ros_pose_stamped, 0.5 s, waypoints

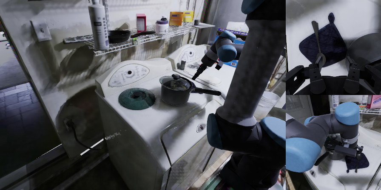R 488 -267 122, 36 14 -92, -34 94 1, 49. Camera 27 532 567, 64 -50 -58, -61 -79 1
pose: {position: {x: 0.4880, y: -0.2670, z: 0.1223}, orientation: {x: -0.171, y: 0.965, z: 0.038, w: 0.193}}
gripper: {position: 0.0489}

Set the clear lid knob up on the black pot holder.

pose: {position: {x: 0.5011, y: -0.1720, z: 0.2022}, orientation: {x: -0.173, y: 0.982, z: 0.013, w: 0.072}}
gripper: {position: 0.0704}
